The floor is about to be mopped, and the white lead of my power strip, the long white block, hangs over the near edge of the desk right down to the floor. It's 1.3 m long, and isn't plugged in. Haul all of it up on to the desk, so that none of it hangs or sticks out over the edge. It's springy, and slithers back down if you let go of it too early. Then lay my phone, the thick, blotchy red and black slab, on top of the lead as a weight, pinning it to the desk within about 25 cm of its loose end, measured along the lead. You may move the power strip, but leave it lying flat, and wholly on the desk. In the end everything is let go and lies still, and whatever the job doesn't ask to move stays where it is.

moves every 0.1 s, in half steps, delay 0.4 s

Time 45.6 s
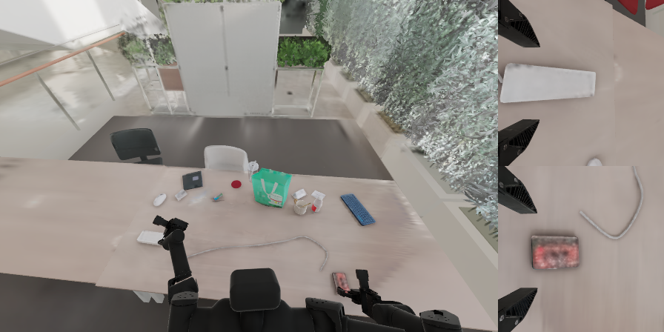C546 R633804312502590543600501494108e622667249 L351803391433574508514502599108e421760304

R500520513
R500542525
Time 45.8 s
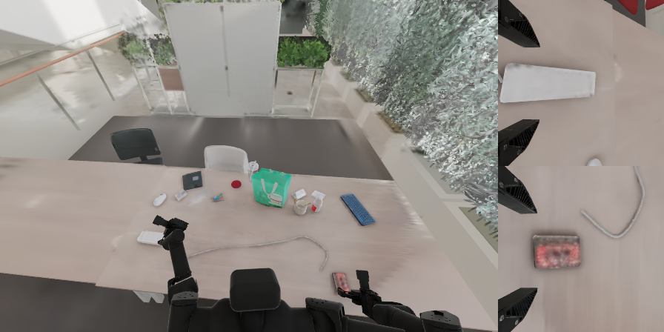C546 R633804311502591542600501494108e622667249 L350803391433574508514502599108e420760304

R496564536
R497574542
R498570539501498502500
R498562535
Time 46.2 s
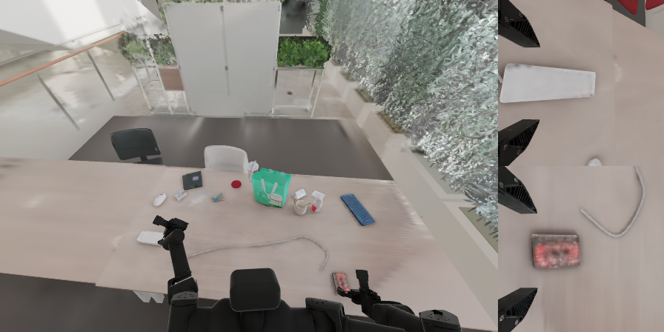C546 R633806312503591542600500494108e623669250 L350803391433574508514502599108e420760304

R500540522
R497524515
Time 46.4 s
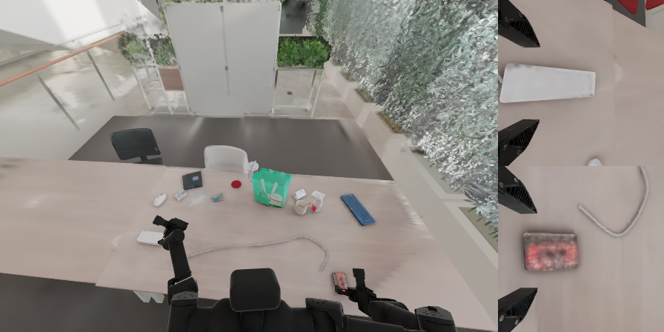C546 R633813316503591542600500494108e626676253 L350803391433574508514502599108e420760304

R500514509
R500514509
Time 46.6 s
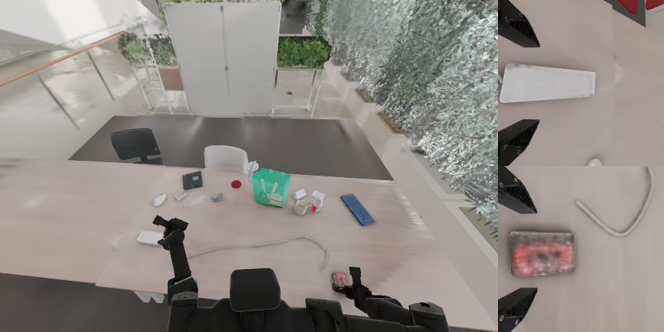C546 R633820320502590543600501494108e628683256 L350803391433574508514502599108e420760304

R501508506500498500460
R499502503500498500460
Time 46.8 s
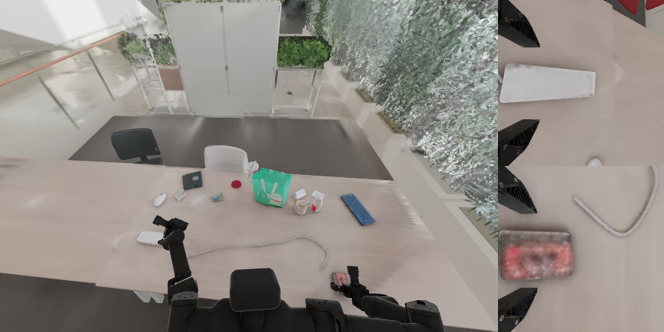C546 R633823321501590543600501494108e628686258 L350803391433574508514502599108e420760304

R499500503500498500460
R498500501500500500466
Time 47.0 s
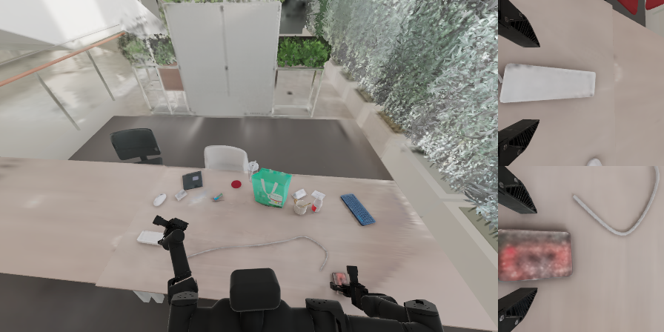C546 R633825322502590543600501494108e629688258 L350803391433574508514502599108e420760304

R496502502500500500480
R496502502500498500480
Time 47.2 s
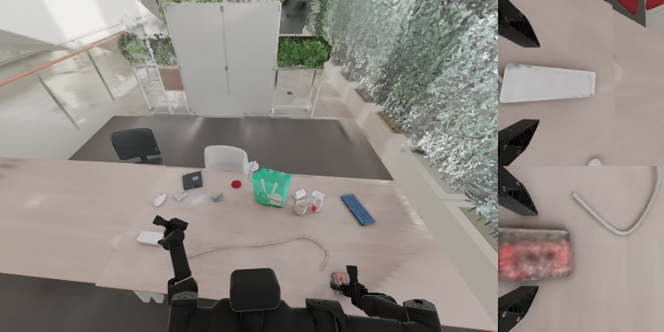C546 R633825322502590543600501495097e629688259 L350803391433574508514502599108e420760304

R496502502500498500480
hold
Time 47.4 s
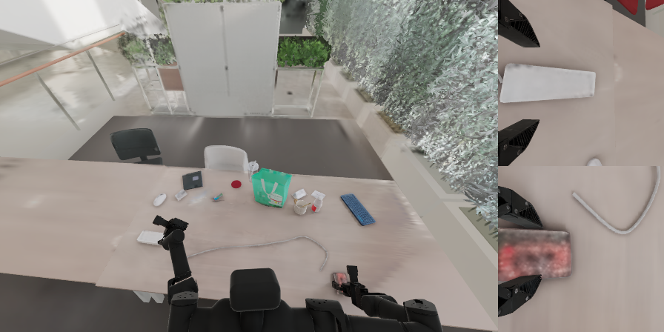C546 R633825323502590543600500495075e629688259 L350803391433574508514502599108e420760304

hold
hold
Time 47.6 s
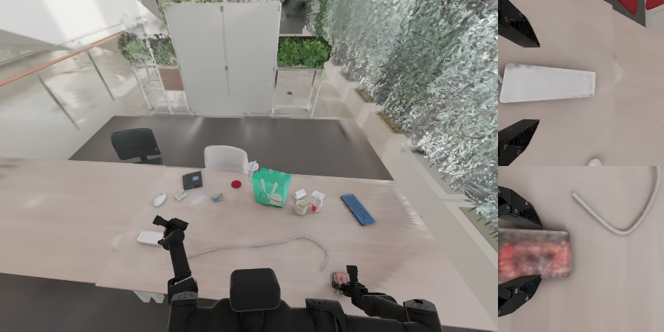C546 R633825323502590543600500495075e629688259 L350803391433574508514502599108e420760304

hold
R499484503
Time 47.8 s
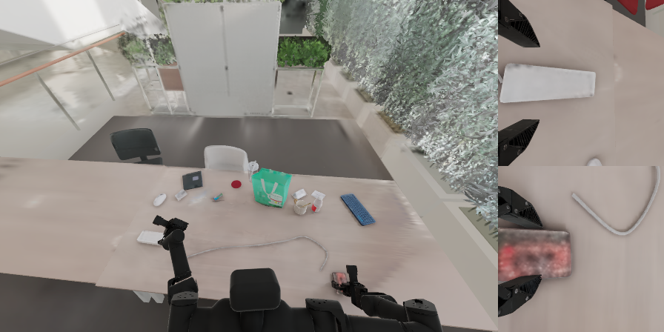C546 R633825323502590543600500495075e629688259 L350803391433574508514502599108e420760304

R497466508
R498444526
R498434544
R488448576
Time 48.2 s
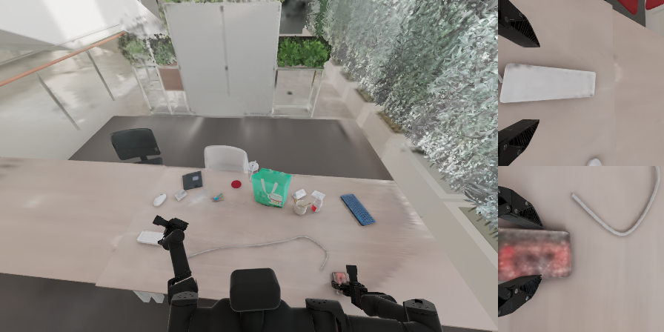C546 R633825323501591542600500496075e629688259 L350803391433574508514502599108e420760304

R482464600
R473478625
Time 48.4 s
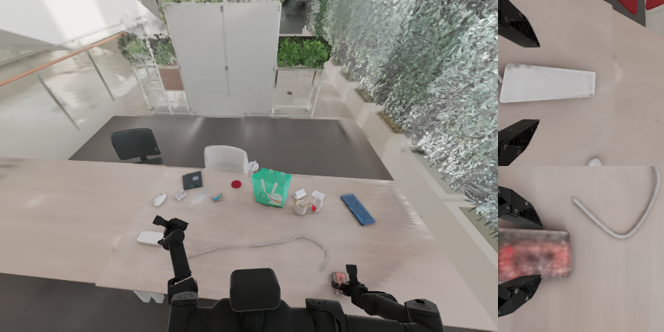C546 R632822323501591541600501496075e628686258 L350803391433574508514502599108e420760304

R474486636
R471494635
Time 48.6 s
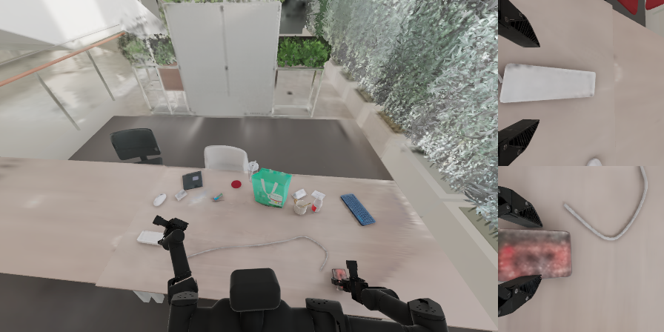C546 R631817327501591541600501496075e628684257 L350803391433574508514502599108e420760304

R473496629
R483510597
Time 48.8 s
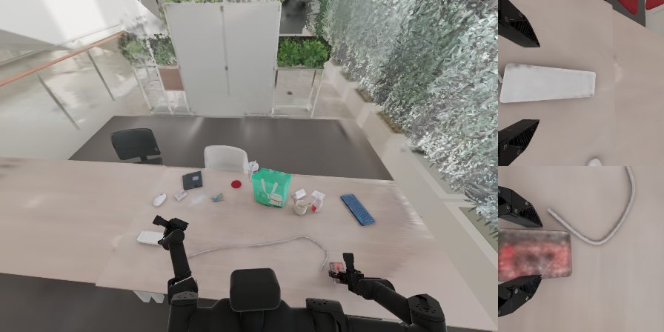C546 R628815337501591541600501496075e629687260 L350803391433574508514502599108e420760304

R488520572
R498530539
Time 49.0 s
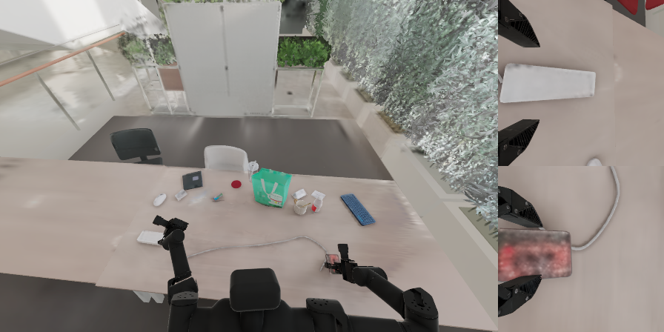C546 R626815349501591541600500496075e629694265 L350803391433574508514502599108e420760304

R500530525
R503520514
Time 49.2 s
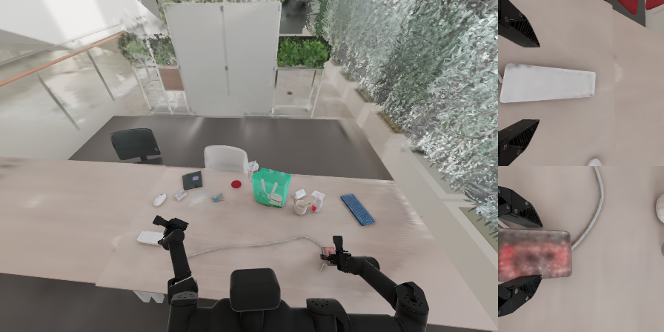C546 R623816360501591541600501496075e629701270 L350803391433574508514502599108e420760304

R502512508
R505506504
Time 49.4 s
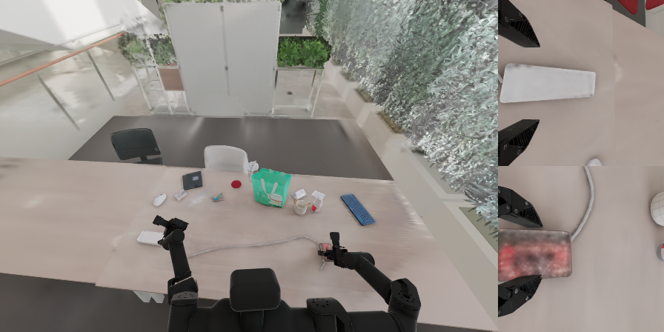C546 R621819365501591542600501496075e628706274 L350803391433574508514502599108e420760304

R505506504
R504502503
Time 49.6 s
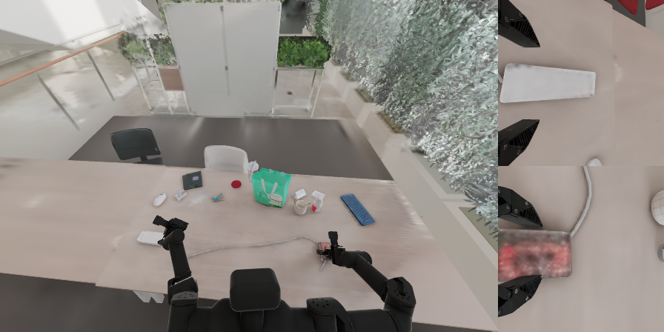C546 R621822367501591542600501496075e627709276 L350803391433574508514502599108e420760304

R504500503
R505498502
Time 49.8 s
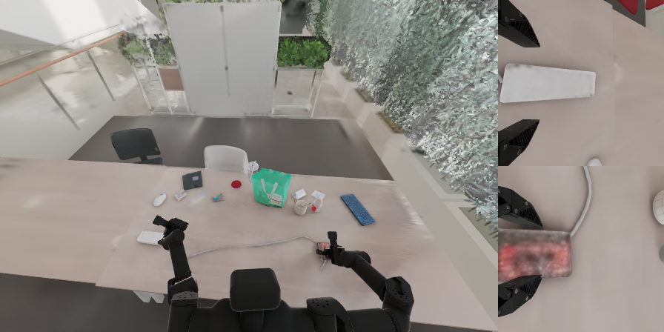C546 R621823368501591542600501496075e627710277 L350803391433574508514502599108e420760304

R505498502
R505498502
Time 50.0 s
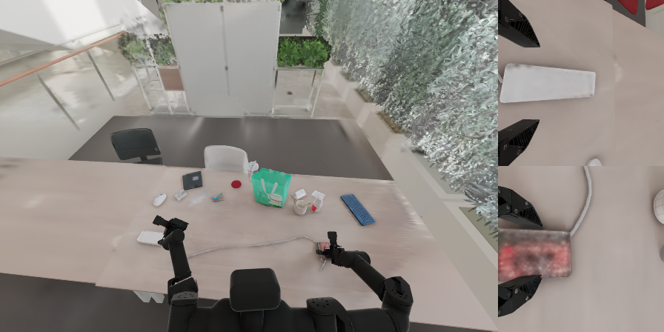C546 R621823368501591542600501496075e627711277 L350803391433574508514502599108e420760304

R505498502
R504498500
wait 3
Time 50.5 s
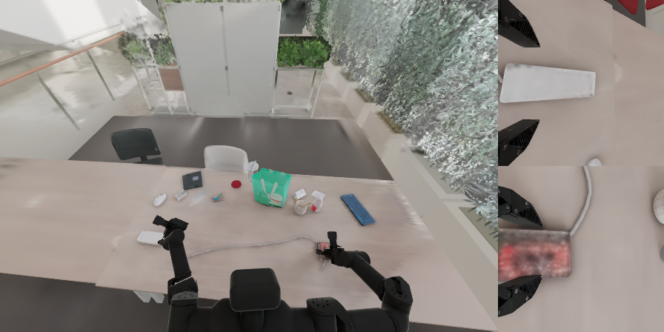C546 R621824368501591542600501496075e627711277 L350803391433574508514502599108e420760304

hold
R500500500500500500529
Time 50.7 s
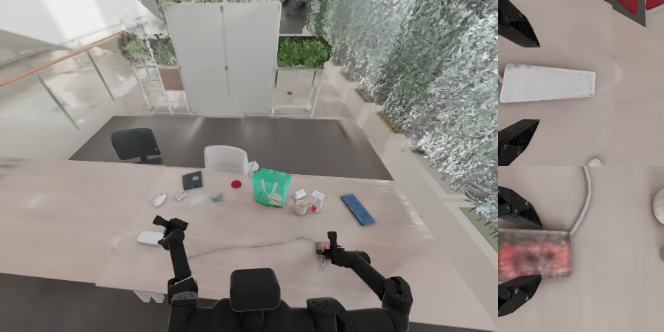C546 R621824368501591542600501496075e627711277 L350803391433574508514502599108e420760304

R498500501500500500529
R498500501500500500526
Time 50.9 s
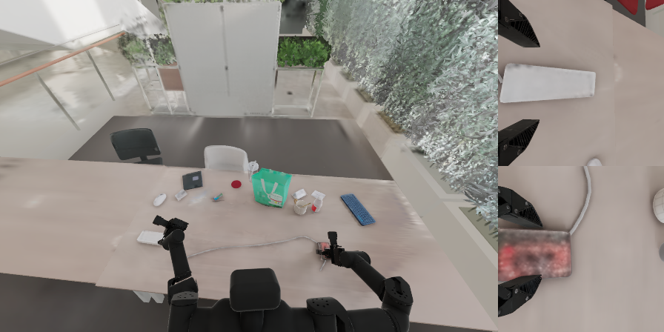C546 R621823368501591542600500496075e627711277 L350803391433574508514502599108e420760304

R500500500500500500512
hold
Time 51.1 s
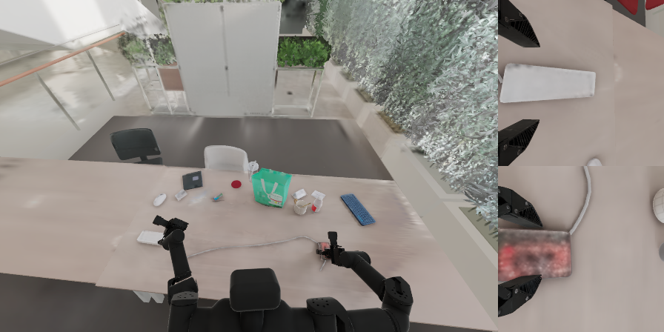C546 R622823368502590543600500496076e627711277 L350803391433574508514502599108e420760304

hold
hold
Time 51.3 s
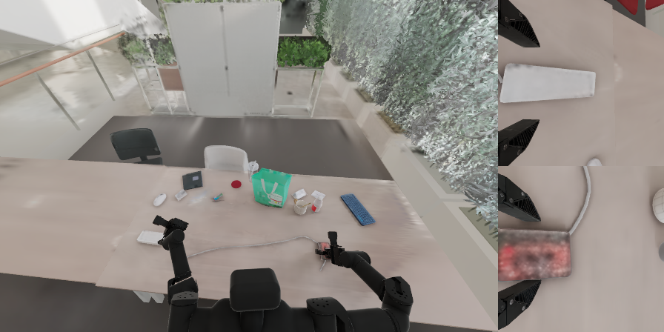C546 R622823368502590543600500496096e627711277 L350803391433574508514502599108e420760304

hold
R499476489
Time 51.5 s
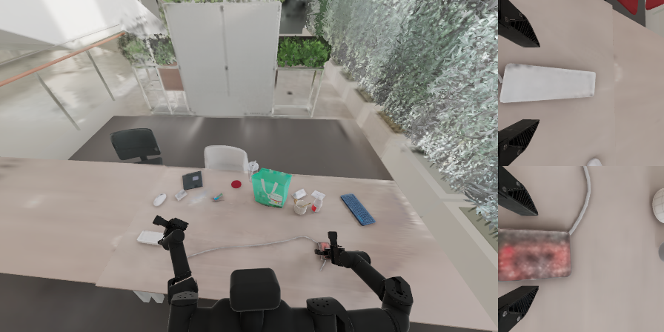C546 R622823368502590543600500496104e627711277 L350803391433574508514502599108e420760304

R499450476
R502424465
R499412460
R500418466
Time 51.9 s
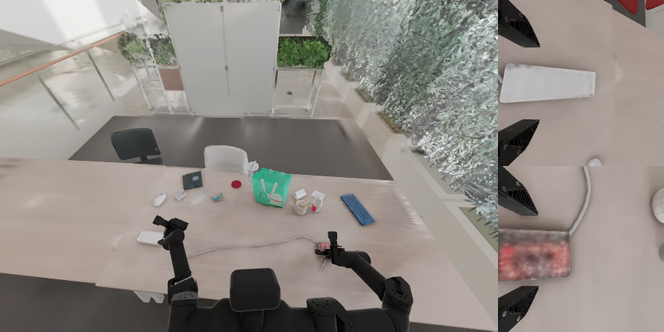C546 R621823368501590543600501496104e627710276 L350803391433574508514502599108e420760304

R501428472
R501448477
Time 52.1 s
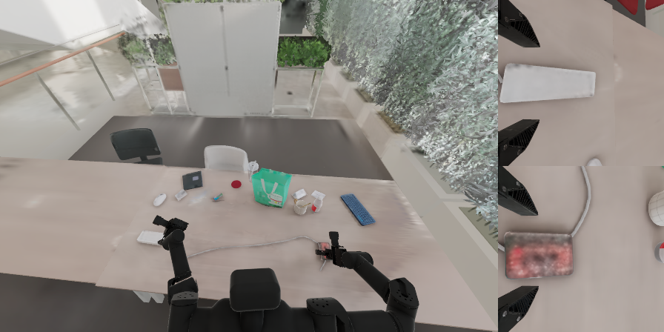C546 R621817365501590543600501495104e628705273 L350803391433574508514502599108e420760304

R502460483
R500480491
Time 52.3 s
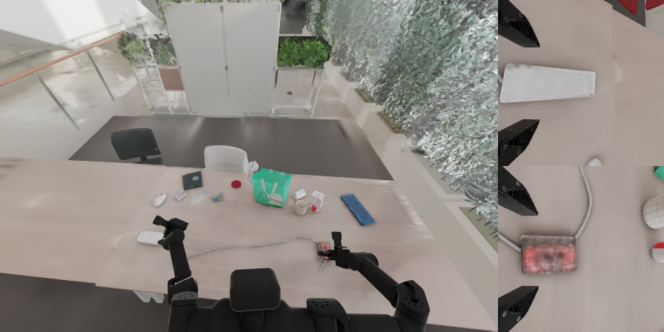C546 R621809361501591542600501495104e629698269 L350803391433574508514502599108e420760304

R499492498
hold
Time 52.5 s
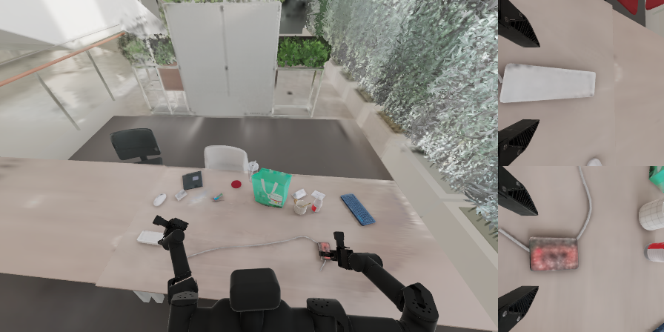C546 R621802358501590543600501496104e629693265 L350803391433574508514502599108e420760304

hold
hold
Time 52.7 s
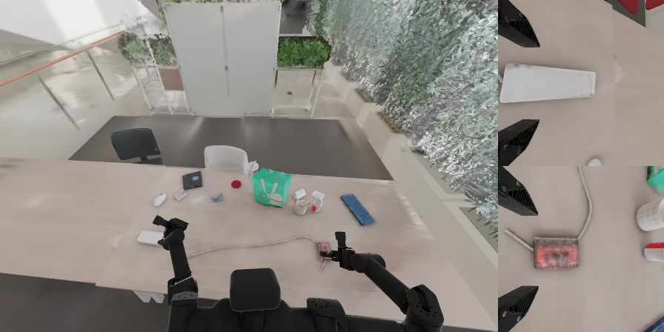C546 R621799357502590543600500496104e629690264 L350803391433574508514502599108e420760304

hold
hold
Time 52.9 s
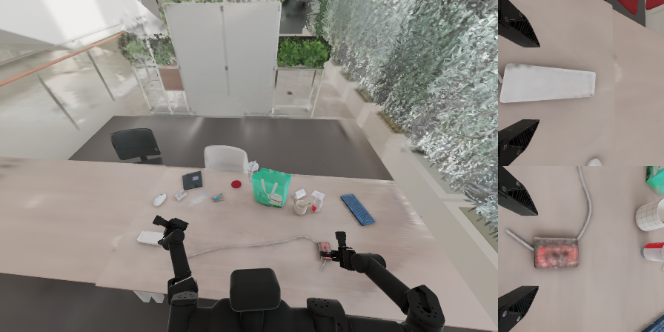C546 R621799357501590543600500496104e629690263 L350803391433574508514502599108e420760304

hold
hold
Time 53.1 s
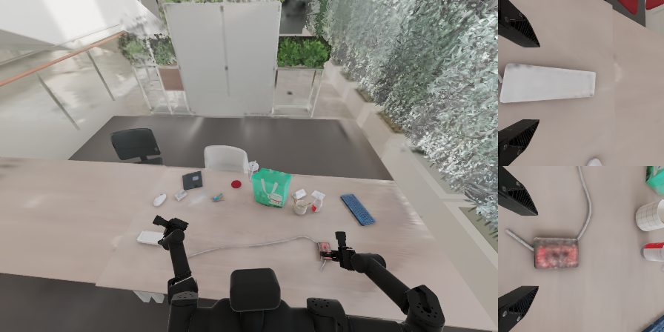C546 R621799357501590543600500496104e629690263 L350803391433574508514502599108e420760304

hold
hold
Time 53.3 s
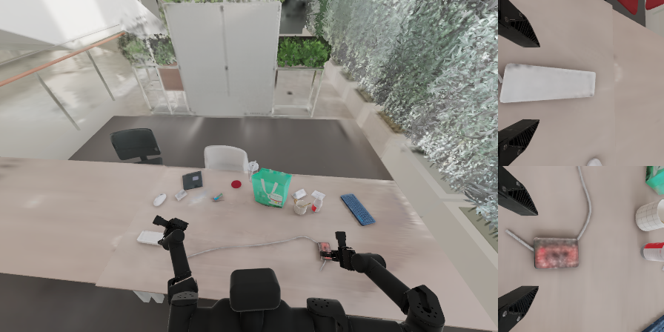C546 R621798357501590543600500496104e629690263 L350803391433574508514502599108e420760304

hold
hold
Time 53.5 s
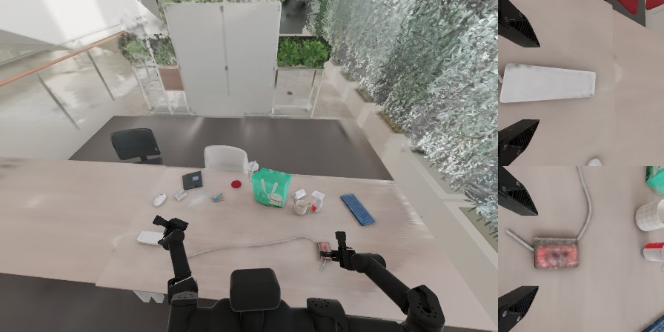C546 R621798357501590543600500496104e629690263 L350803391433574508514502599108e420760304

hold
hold
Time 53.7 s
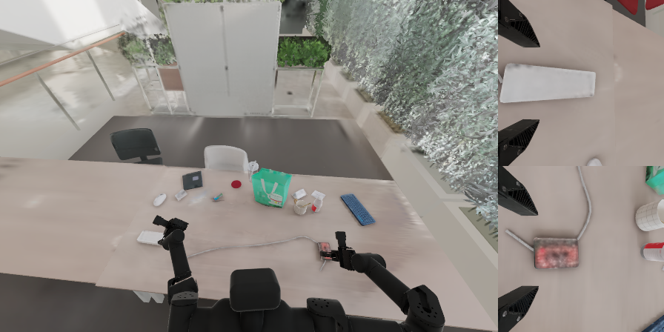C546 R621798357501590543600500496104e629690263 L350803391433574508514502599108e420760304

hold
hold
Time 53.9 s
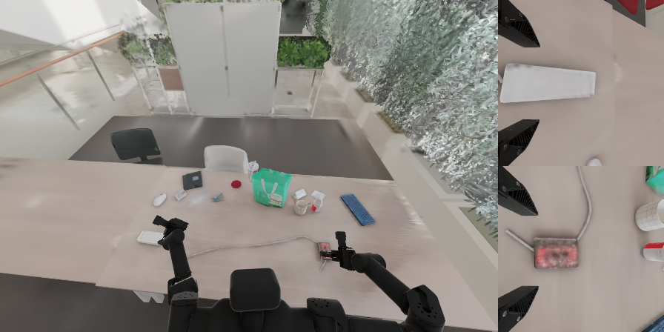C546 R621798357501590543600500496104e629690263 L350803391433574508514502599108e420760304

done
